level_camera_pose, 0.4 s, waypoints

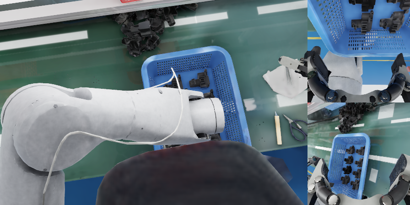R 359 687 256, -58 53 61, 80 52 30, 121. L 97 830 45, 1 99 -14, 99 1 14, 120. Camera 1007, 0 98 19, 100 0 0
R590672314442553561580552530121 L524708261501599486599501514120

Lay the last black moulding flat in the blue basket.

L524707261501599487599501514121
